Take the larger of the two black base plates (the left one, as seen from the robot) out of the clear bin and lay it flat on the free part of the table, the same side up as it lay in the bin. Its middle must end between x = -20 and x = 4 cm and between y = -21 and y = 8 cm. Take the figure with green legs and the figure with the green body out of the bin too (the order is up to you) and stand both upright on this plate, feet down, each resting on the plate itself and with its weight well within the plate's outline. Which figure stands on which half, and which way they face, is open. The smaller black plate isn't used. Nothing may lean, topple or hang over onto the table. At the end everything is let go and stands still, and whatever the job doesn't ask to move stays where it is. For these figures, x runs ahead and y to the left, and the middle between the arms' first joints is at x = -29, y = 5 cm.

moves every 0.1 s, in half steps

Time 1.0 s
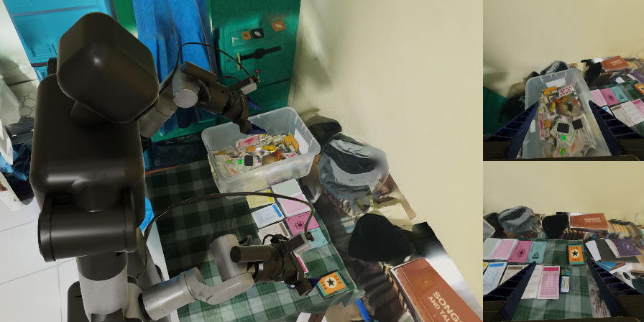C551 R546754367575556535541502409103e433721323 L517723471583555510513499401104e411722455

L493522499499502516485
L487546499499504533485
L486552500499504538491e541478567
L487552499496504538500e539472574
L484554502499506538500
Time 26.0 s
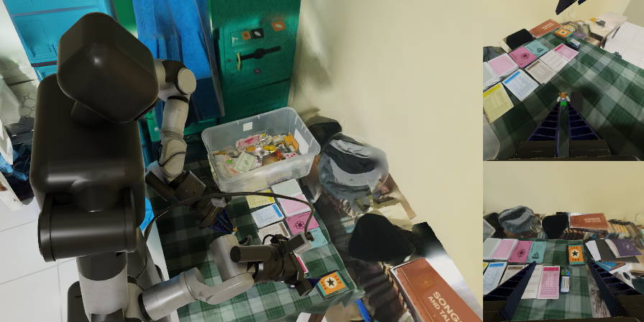C551 R546754367575556535541502409103e433721323 L492772398570561462454498411014e446695482

L500514506491516472500
L500514506487516473500
L496520507487518476500
L496518507494512486500e451520511
L497512506e468514505
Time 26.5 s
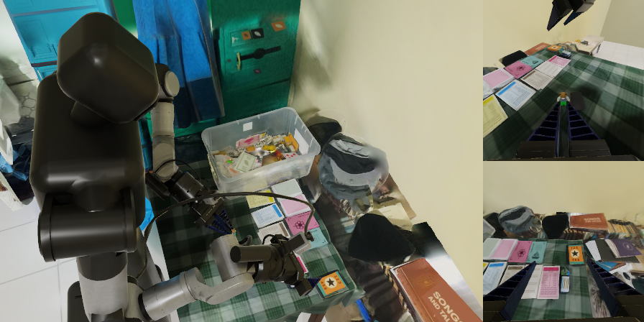C551 R546754367575556535541502409103e433721323 L492774399574542448443500418014e432701486

hold
hold
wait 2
L500504483
L500506469
L499504463
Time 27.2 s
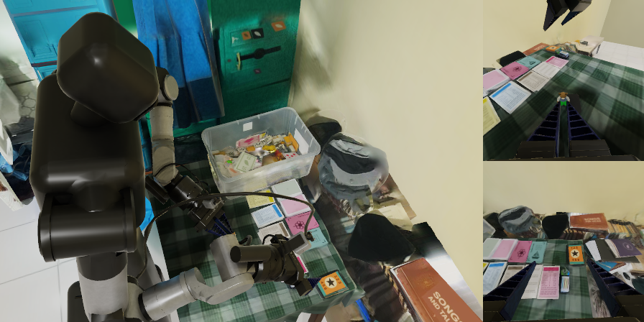C551 R546754367575556535541502409103e433721323 L492775395574542448443500418014e432703483

L501506473
L501504484e487516487
L501504490500498500500e484514490
L500506489
L500504486
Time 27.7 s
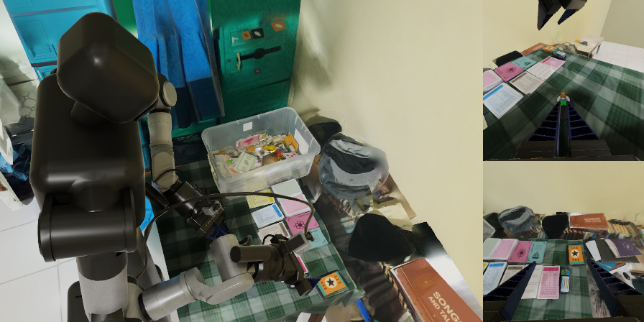C551 R546754367575556535541502409103e433721323 L492776390575542448443500418015e430707480

L503504489
L503506489
L501504493
L500506497
L501508499
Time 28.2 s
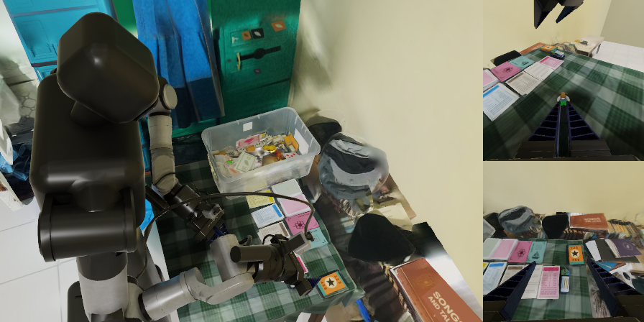C551 R546754367575556535541502409103e433721323 L493777389575542449443500418015e431708478

L501506499500498500520
L501502499499498501520
L501500499499500501514
L501500499
hold
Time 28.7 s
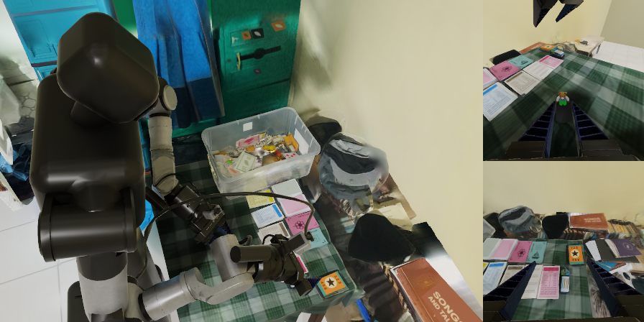C551 R546754367575556535541502409103e433721323 L493778388575542449443499418034e432707478

hold
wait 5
L490474507510500513500
L482446516519500527500
L486422517517500531500
L489426526517500531500
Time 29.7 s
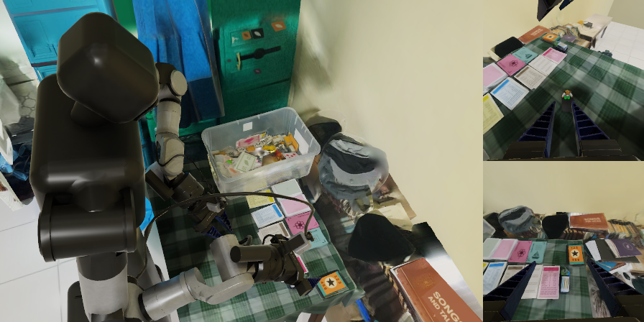C551 R546754367575556535541502409103e433721323 L490769394565563457445499416034e441697483

L493428533517500528500e558424523
L496428535519500527500e555420518
L499430541519500527500
L503430545520500528500
L508432549520500528500
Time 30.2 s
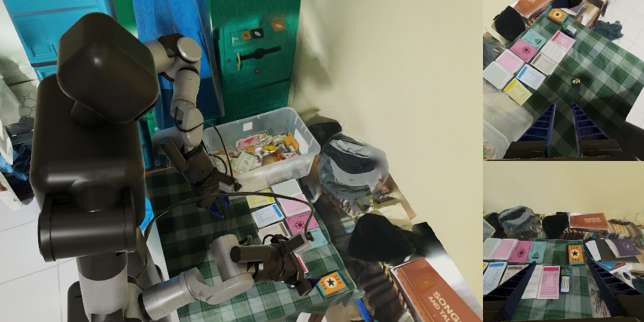C551 R546754367575556535541502409103e433721323 L488756405546584470447499415034e454677487

L508432549519500527500
L509442559520498528500
L511448566520496528500e504436507
L511460569517494525519e496458510
L507470568516494524519
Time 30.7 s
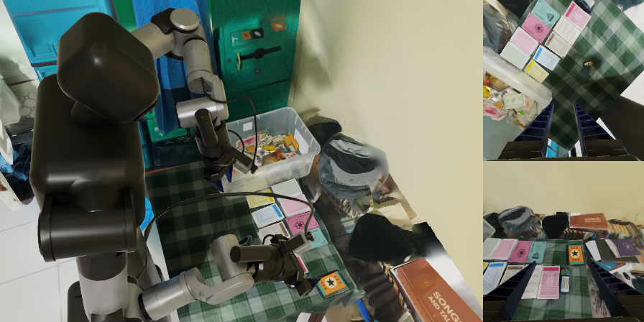C551 R546754367575556535541502409103e433721323 L488742422519597488449499414046e458657489

L505480555513496518511
L506486556512496517500
L502492566512496520500
L505494564510494518500
L502504561510494515500
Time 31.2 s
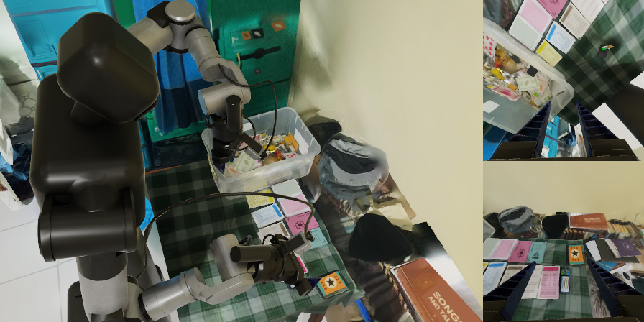C551 R546754367575556535541502409103e433721323 L488739438502600498452499412052e456653491

L501514568509494514500
L497518569507494515500e487518513
L495526568506492514500e487524513
L497532564506492511500
L495532562506494511500
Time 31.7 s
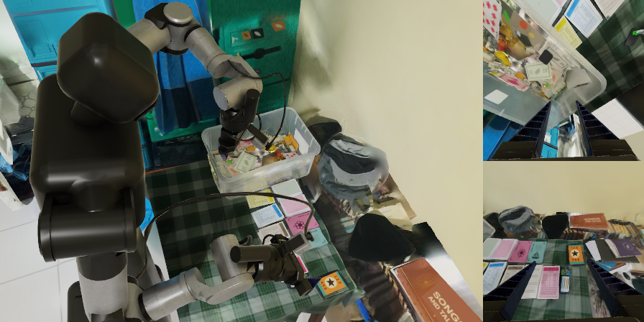C551 R546754367575556535541502409103e433721323 L489745454492600504457500410052e453656493

L495538559504494507500
L497544558503492506500
L497544552503494506500
L496528535501496504500
L496528521
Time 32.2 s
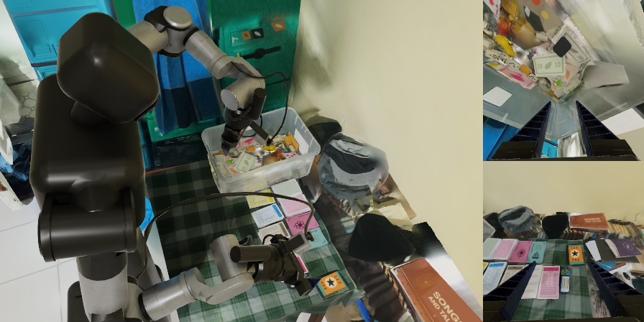C551 R546754367575556535541502409103e433721323 L489753466488599505461500408052e451659495

L496532516499498501500
L495532514
L496526510
L497522506
L497518506501498501500
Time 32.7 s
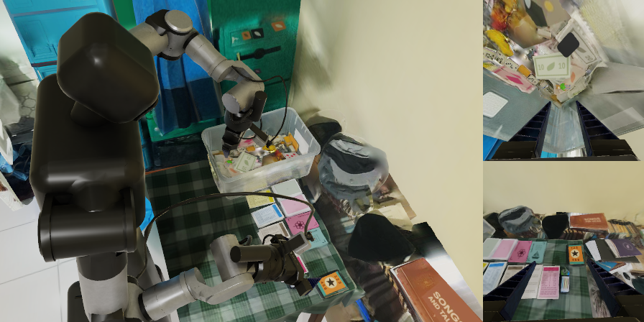C551 R546754367575556535541502409103e433721323 L489760469488599505463500407052e450662495

L497514506e496518501
L496514504e494516500
L496512501
L497512503
L497512503
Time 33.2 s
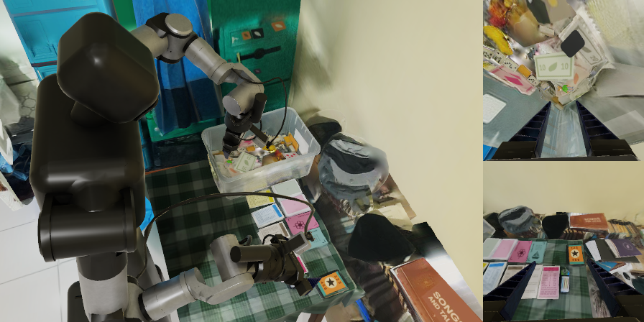C551 R546754367575556535541502409103e433721323 L489762471488599505464501407052e450665495

L496508501
L497504500
L496504499
L496502499
L496502499
L496502499
L496502499
L497502497
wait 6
L500524497500504500500
L503550491500510500500
L500552492499508501500
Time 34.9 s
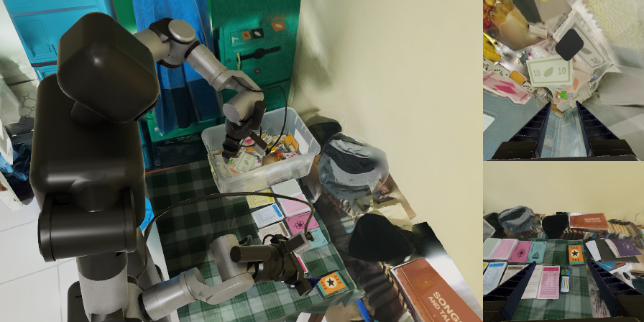C551 R546754367575556535541502409103e433721323 L488769469487599506459500409052e451668493

L501540496500504500500
L503522503
L500512500
L501504501500500500494
L500502500500500500494
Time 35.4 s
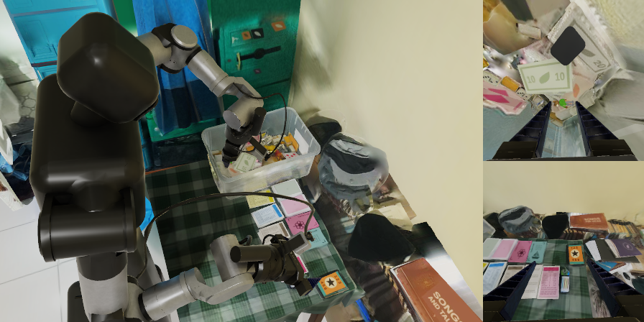C551 R546754367575556535541502409103e433721323 L489774469487599506458500409049e452671492

L501500501500500500488
L500500500500500500488
L500500500500500500488
L501500499500500500488
L501500499500500500488
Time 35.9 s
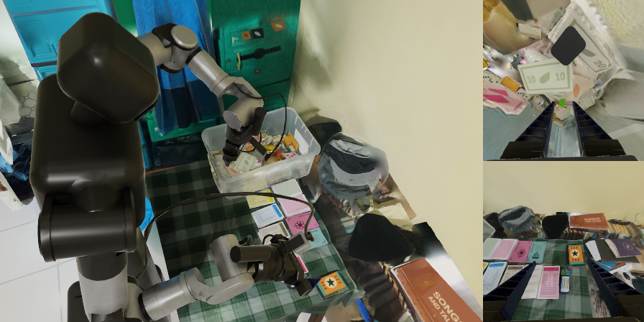C551 R546754367575556535541502409103e433721323 L489774469487599506458500409038e452671492

L500500500499500499494
L500500500499500499494
L500452500500500500494
L501404499500500500504
L511426500
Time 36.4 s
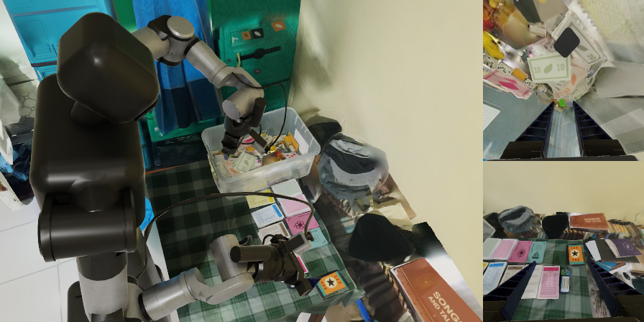C551 R546754367575556535541502409103e433721323 L488763469487599506458500409038e451666494

L506476497e494498506
Le496510501
hold
hold
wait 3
L498468470500508500500
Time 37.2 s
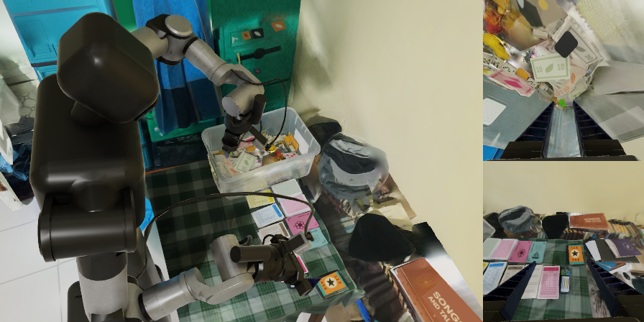C551 R546754367575556535541502409103e433721323 L489762469488599506458500409038e450666495

L492436442500518500500
L493420424499524499500
L490422424500524500500
L492432419499524499500
L492440417499524499500
